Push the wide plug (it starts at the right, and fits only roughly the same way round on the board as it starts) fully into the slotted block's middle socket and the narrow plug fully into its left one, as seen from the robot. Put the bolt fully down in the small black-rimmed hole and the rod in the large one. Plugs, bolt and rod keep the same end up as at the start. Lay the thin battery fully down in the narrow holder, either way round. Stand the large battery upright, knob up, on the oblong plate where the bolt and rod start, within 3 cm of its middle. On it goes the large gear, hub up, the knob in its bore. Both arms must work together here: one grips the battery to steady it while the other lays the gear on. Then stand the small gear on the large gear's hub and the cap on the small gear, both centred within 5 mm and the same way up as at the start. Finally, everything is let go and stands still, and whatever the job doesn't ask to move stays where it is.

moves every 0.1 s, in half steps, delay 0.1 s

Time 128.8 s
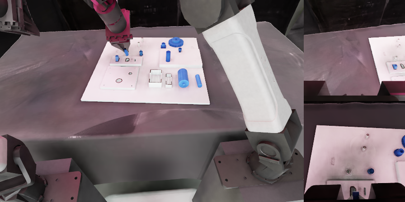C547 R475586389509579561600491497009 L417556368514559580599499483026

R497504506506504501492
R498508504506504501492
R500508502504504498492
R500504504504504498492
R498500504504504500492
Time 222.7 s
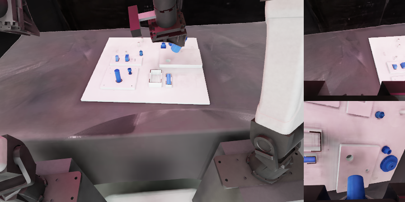C547 R523575385514594530482473595029 L417556368514559580599499483026

R526506519475462449490
R522506516475462449490
R518508516477464453490
R516510516478466456490
R514524516483474466490
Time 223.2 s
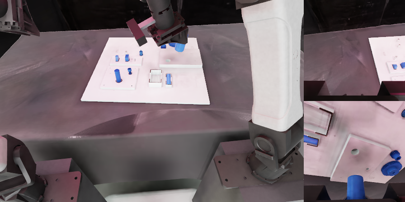C547 R525576388529593523460490591029 L417556368514559580599499483026

R513534513489484475490
R511540513494490483490
R509536511495494485490
R507536511497496488490
R507536513499498490490
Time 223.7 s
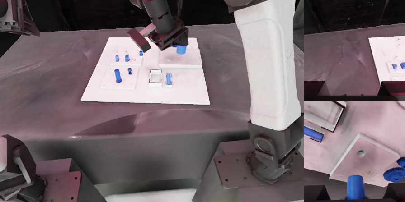C547 R526578389535592521452498588029 L417556368514559580599499483026

R505538511499498490490
R505538511499498492490
R505538513499498492490
R505538513501498492490
R505540513501498492490
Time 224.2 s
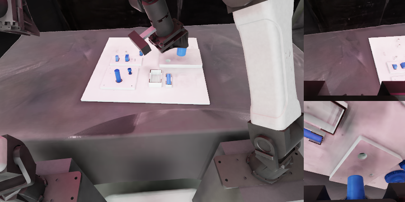C547 R526581389535591521452499588029 L417556368514559580599499483026

R505540511499498492490
R505538513501498492490
R505538513501500492490
R505536513501500492490
R505530513501500492490
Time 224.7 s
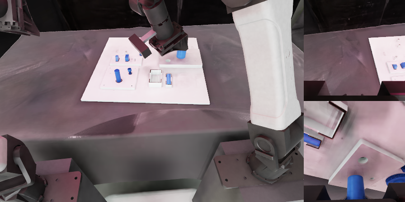C547 R526583389535591520452499588029 L417556368514559580599499483026

R505528511501500492490
R505526511499500492490
R507526511499500492490
R507526511499500492490
R505524511501500492490
